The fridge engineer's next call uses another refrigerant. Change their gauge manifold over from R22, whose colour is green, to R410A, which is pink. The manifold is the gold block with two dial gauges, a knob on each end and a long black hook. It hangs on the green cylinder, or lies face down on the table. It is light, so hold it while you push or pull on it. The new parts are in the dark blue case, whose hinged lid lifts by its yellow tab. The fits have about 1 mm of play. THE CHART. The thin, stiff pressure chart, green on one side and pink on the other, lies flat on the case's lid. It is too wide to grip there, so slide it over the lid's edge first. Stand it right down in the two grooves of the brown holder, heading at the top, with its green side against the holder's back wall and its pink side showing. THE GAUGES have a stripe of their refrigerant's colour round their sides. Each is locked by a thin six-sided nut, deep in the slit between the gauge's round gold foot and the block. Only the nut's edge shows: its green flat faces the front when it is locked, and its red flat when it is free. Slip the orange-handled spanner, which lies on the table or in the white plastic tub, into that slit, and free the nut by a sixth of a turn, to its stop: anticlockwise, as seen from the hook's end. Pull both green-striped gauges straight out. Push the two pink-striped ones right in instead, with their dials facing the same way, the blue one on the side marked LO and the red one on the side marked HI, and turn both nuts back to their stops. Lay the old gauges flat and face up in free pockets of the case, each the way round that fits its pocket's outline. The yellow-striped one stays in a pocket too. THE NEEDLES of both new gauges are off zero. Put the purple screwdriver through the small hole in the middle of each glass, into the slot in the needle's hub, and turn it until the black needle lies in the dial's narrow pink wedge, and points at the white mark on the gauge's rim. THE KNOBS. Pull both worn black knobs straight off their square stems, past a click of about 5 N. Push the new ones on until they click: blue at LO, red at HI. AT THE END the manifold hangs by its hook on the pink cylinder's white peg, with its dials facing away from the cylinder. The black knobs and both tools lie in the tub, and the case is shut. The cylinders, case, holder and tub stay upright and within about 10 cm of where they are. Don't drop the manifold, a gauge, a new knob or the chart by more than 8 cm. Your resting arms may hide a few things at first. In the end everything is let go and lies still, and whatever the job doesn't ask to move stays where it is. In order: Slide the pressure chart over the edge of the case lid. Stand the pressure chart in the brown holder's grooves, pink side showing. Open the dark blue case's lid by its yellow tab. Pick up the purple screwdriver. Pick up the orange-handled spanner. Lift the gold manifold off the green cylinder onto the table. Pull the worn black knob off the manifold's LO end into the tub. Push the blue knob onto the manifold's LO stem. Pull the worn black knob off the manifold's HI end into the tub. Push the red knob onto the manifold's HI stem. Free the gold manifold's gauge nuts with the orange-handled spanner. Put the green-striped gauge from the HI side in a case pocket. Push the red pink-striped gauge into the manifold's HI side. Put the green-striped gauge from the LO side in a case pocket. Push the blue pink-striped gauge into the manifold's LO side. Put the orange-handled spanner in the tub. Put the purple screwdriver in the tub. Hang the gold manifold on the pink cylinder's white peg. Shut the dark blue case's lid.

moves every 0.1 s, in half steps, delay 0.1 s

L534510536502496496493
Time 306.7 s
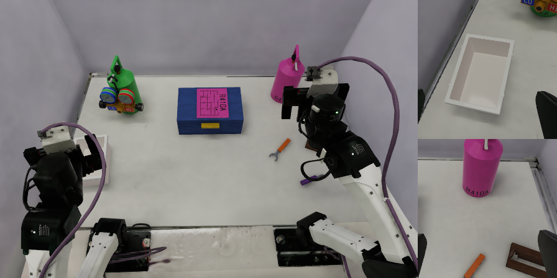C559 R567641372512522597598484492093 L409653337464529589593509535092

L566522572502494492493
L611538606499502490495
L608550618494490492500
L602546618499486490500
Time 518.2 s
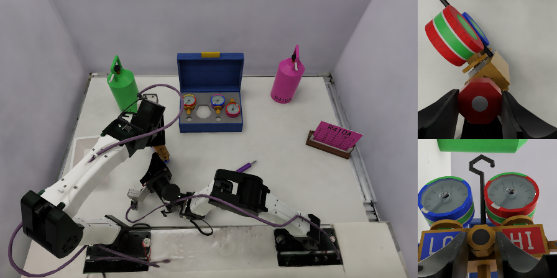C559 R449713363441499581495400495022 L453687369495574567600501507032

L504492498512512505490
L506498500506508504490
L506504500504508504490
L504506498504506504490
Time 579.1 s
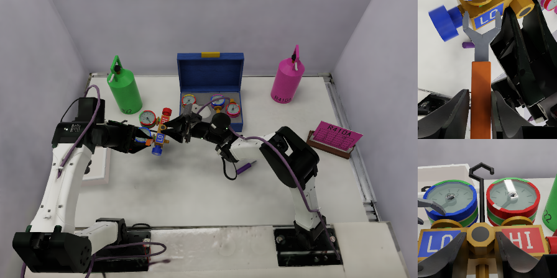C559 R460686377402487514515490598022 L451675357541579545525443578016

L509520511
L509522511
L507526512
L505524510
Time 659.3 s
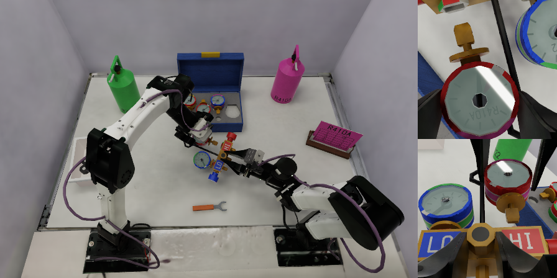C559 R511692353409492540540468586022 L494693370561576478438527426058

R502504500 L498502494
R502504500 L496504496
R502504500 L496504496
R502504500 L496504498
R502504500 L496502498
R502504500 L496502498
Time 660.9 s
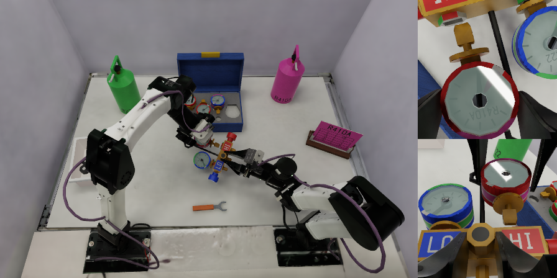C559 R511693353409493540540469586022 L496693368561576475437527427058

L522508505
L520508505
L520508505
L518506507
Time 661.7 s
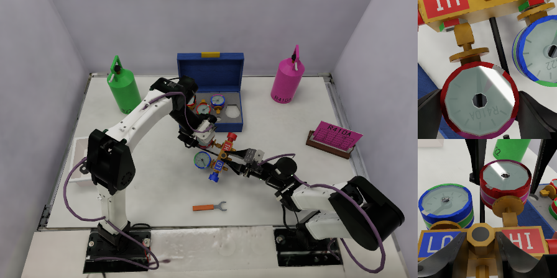C559 R511693354409493540541469586022 L497693368561576476438526426058

L514504505
R496498496 L512504503
R496498494 L512504501
R496498494 L510504501
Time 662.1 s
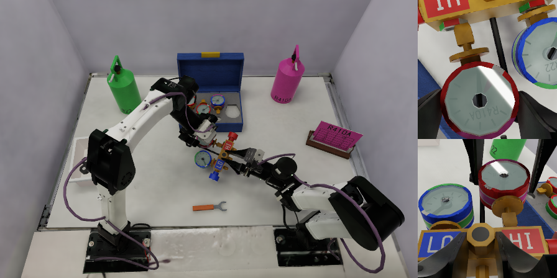C559 R512693354409493542542469585022 L498693368561576477439526425058

R496498494 L510504501
R494496494 L508502500
R494496494 L508502500
R494496494 L508502500
R496496494 L508502500
R496496494 L508502500
R494494496 L508500500
R494494496 L506498500
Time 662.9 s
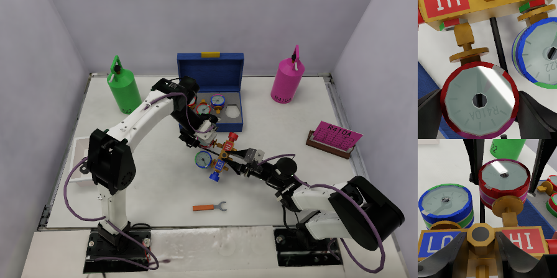C559 R512694354410494542542469585022 L498694368561576476439526425058

R494494496 L506498500
R494494496 L506498500
R494494496 L506498500
R494494496 L506498500
R494494496 L506498500
R494494496 L500498502
R494494496 L494498504500504496490
R494494496 L494498504
R496494496 L488496505
R496494496 L484496507
R496494496 L484494507
R496494498 L484494507
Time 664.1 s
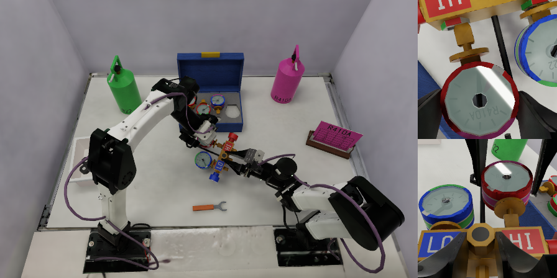C559 R511694354409494541541469586022 L498694369561576476437527427058

R500494502 L486492505
R505502510 L477490509
R505504512498506500490 L475492511502496504490
R505504510498506500490 L475492511502496504490
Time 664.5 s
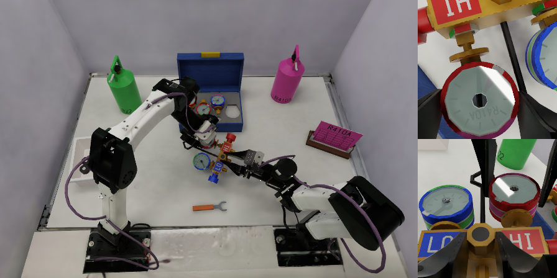C559 R510692352408492538539468587022 L499694368563573474437528427058

R505504510498506500490 L475492511502496504490
R505504510498506498490 L480494507500496504490
R505506510496506498490 L480496507500496506490
R505510510494506498490 L482500505500496506490
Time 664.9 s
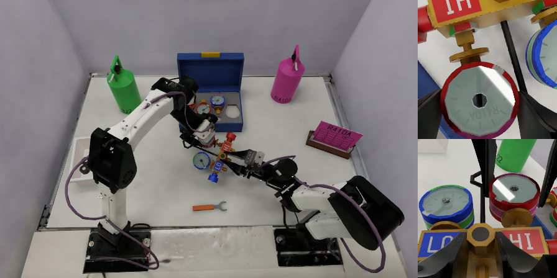C559 R510691352408491538539467586022 L499693368563573474437529428058

R506512508494506498490 L486502503500496506490
R506514508494504498490 L490506501
R506512506494504496490 L492506500
R504512504494502498490 L494504498
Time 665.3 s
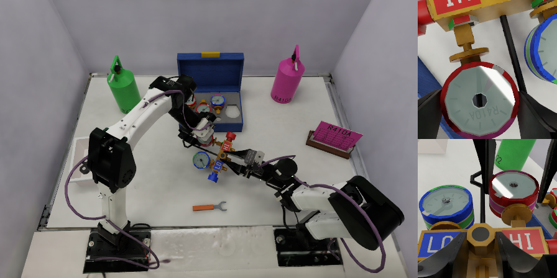C559 R510691353408491538539467586022 L498693369563573475438528427058

R502510502 L494504498
L496504498
L498502498
hold
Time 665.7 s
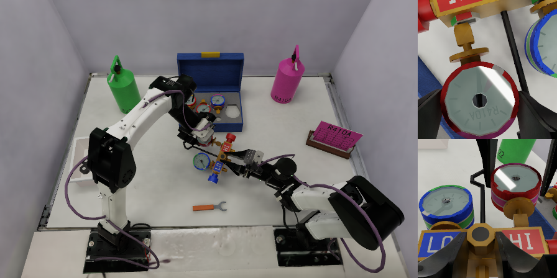C559 R510693353408493538539469587022 L497693369562574475438528427058

hold
hold
L500500496
hold
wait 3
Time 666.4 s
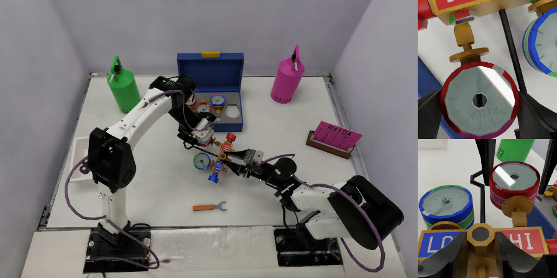C559 R510693353408493539539469587022 L497693369562575475438527426058

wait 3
L504500496500502494490
L510504493501502490490
L510502493501502490490
L512490497503502490490
L510482499502502492490
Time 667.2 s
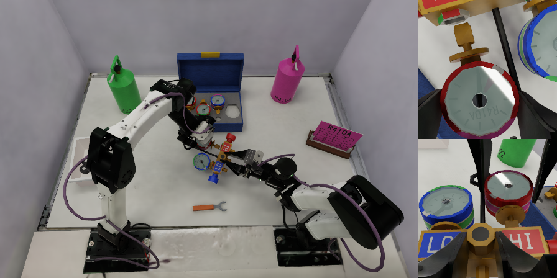C559 R510693353408493538539469587022 L496697369561575475438526426058

L508482496502502492490
L508482496502500492490
L508482496502500492490
L508482496500500492490
L508484496500502494490
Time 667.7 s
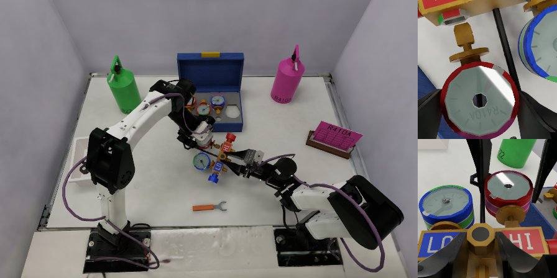C559 R510693353408492538539469587022 L496696369562575475438527426058

L506486496498502494490
L506488498500502494490
L506488500
L506490500
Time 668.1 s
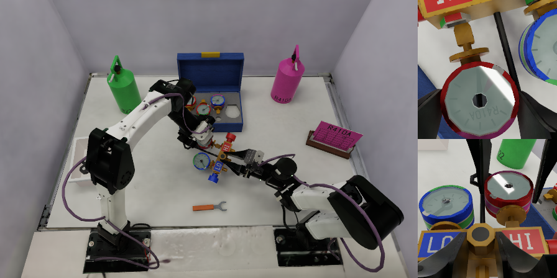C559 R510693353408492538539469587022 L497696368563574475438527426058

L506490500
L504492502
L504494502
L504496500
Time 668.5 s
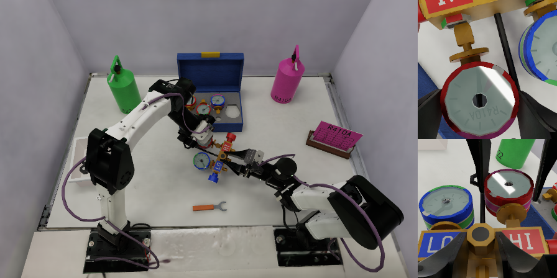C559 R510693353408492539539469587022 L497695368563573475439528426058

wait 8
L502502500
L506502500
L512502499
L516502499
L524502495
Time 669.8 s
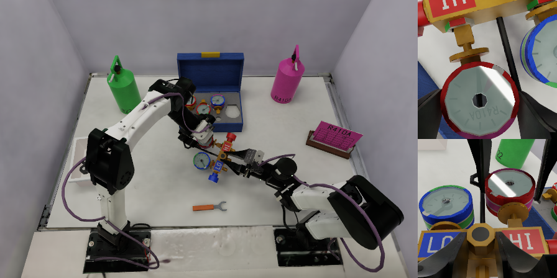C559 R510693353408492539539469587022 L498694368564572475439529426058

L528502494
L530504492
L529504490
L529504488
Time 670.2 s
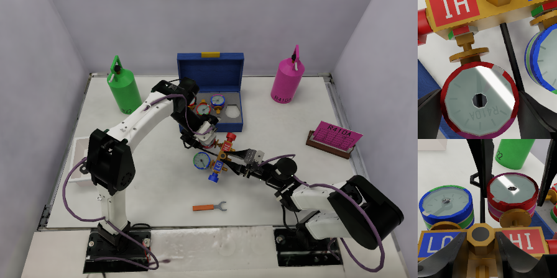C559 R510692353408492539539468586022 L500694368563573476438530428058

L527504485
R500504500 L521504489494498500490
R500504500 L515504491494498500490
R500504500 L510504493494498500490
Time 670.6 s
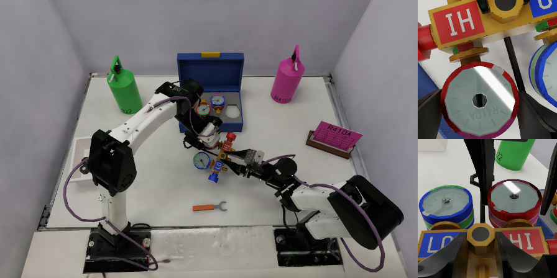C559 R510692353408492538539468586022 L503694367563574476437530428058

R500504500 L510504493494498500490
R500504500 L510504493494498500490
R500504500 L510504493494498500490
R500504500 L510504495
R500504500 L508504494
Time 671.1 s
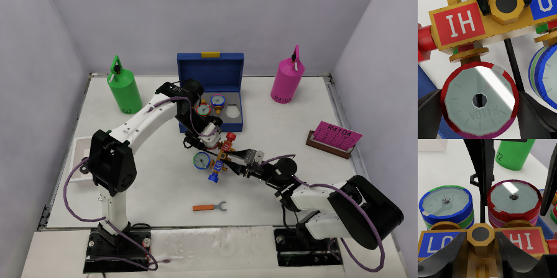C559 R510692353408492538539468586022 L503694367563574476438529427058

R502504502 L508504494
R502504502 L508504496
R502504502 L508504496
L508504496
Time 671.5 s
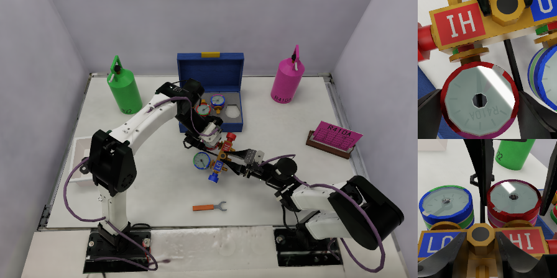C559 R510692353408492539539468586022 L503694366563574476439529426058

L508504496
L508502496
L506502496
L506500496
L506498496
L506498496
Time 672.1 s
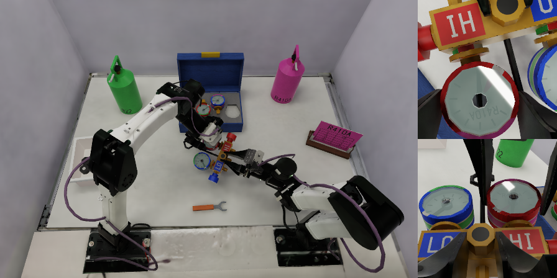C559 R511693353408493539539469587022 L503695367563574476439528426058

L506496496
L504496496
L504496496
L504496494
L504496496
L504498496
L502498492498502498514
L501498490496502500514
L489482485496502500514
R500494498 L460472500498496508500
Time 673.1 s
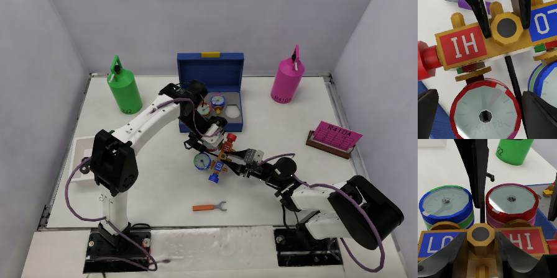C559 R511694353408494539539470587022 L508693363565570471437529429070

R495488490506494502490 L433466524501488512500
R491486481506488502490 L422460536505484514500
R517484481498478506490 L428464528503474512500
R545480484491472512490 L435470519499464510500
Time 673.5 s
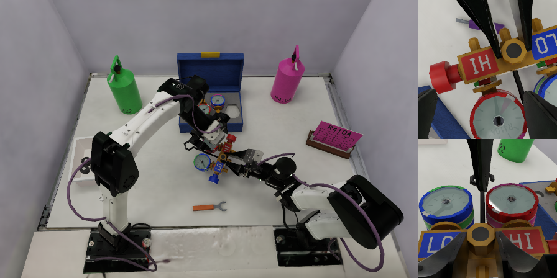C559 R510694353408495538538471588022 L508685362568567469437532429071

R569482488485466511490 L453496487489446509500
R575482484485462511490 L466520464482432507500
R543486476492466508490 L479544445476426505500
R515496477496476504490 L495550444476424503500
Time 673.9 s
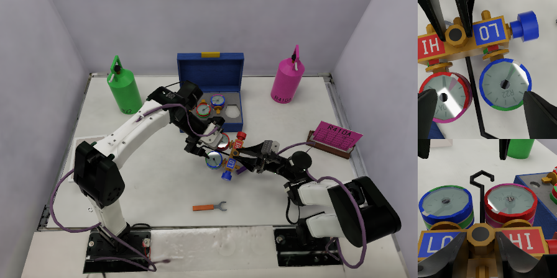C559 R523693356406493533534482592022 L506684352572564473448524418071

R493492478500484500490 L492538492488436505500
R491490483504490500490 L488524539500446508500
R494492492504494500490 L484514575510454509500
R494492494 L472524577511460513500
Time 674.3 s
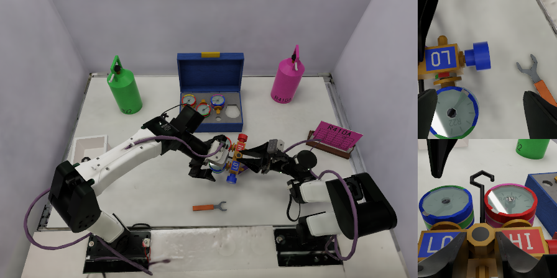C559 R524694354404492527528484595022 L509686338578558475460514409071

R494492494 L464530568511466517500
R496492496 L461532564511468517500
R496492496 L463528558511472517500
R496492498 L471522547511478515500
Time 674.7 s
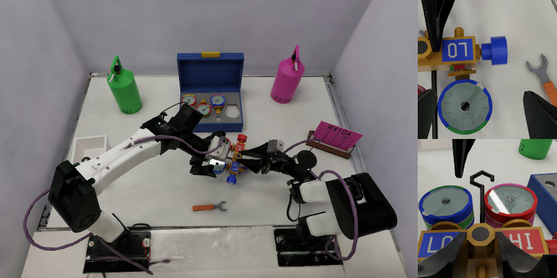C559 R523694353404493526527484595022 L508688342579559481468513406071

R498492498 L480512531511486511500
R500492500 L487506519510492509500
R500494502 L489504513508494506500
R500496504 L494502508506498504500
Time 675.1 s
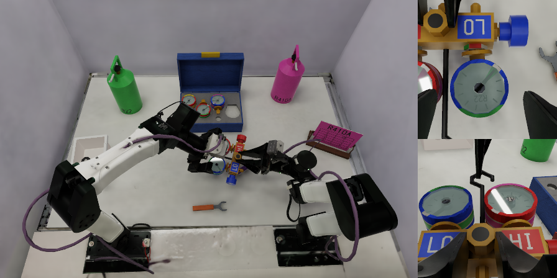C559 R523693353403492525526483595022 L506690346577563489474515405071

L496502504
hold
hold
hold
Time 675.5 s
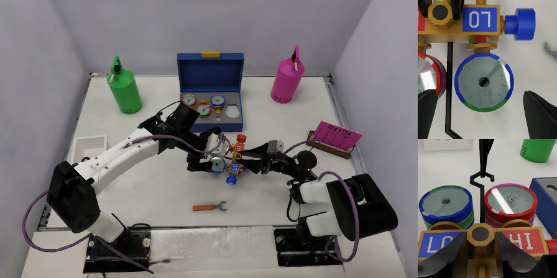C559 R523693353403492525526483595022 L505690347576564491475517405071

hold
hold
hold
hold
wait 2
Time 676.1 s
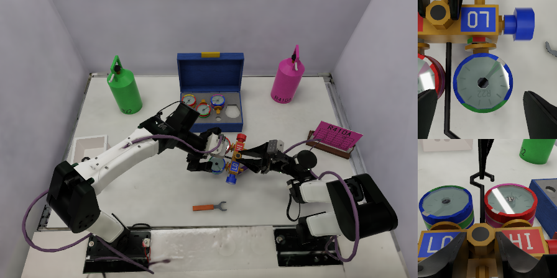C559 R523692353403492525526482595022 L505690347576564491475517405071

L512510505499494486500
L519520513499490472500
L521518513499488472500
L525508515501490476500
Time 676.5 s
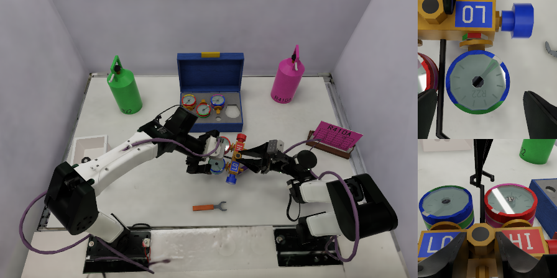C559 R523692353403492525526482595022 L504694347578562492477517404071

L529494516503494478500
L524500509501496484500
L518502503499498488500
L518502501498498492500
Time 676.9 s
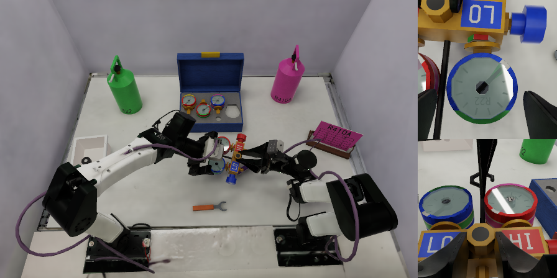C559 R523692353403492525526482595022 L506697349582557495481519404071

L518506499498498494500
L516514497496498496500
L516518497
L514514497
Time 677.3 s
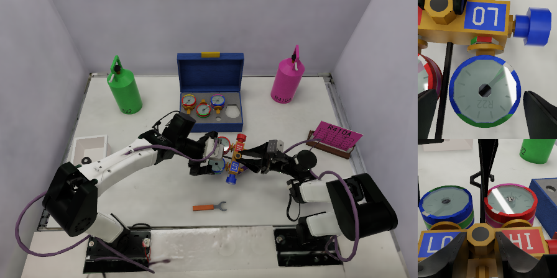C559 R523693353403492525526482595022 L506697349583556496483519403071

L512512495494500498500
L512512495
L512512495
L512512495
L512512495
L512512495
